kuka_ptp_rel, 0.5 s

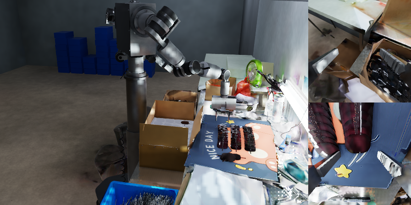R joints 137 -95 59 27 20 -72 -37, 461 -393 196, 1 0 -100, -83 56 -1, 68. L joints -80 -90 107 -97 22 42 -24, 509 433 291, 75 1 -67, -1 -100 -3, 78. Torso joints 367. Base. Camera -556 -1800 923, 34 87 -34, 93 -37 0

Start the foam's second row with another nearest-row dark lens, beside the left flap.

R: PTP_REL {A1 2.57, A2 -1.86, A3 -0.19, A4 -11.06, A5 1.58, A6 7.64, A7 -6.56}
R: GRIP(66.7)
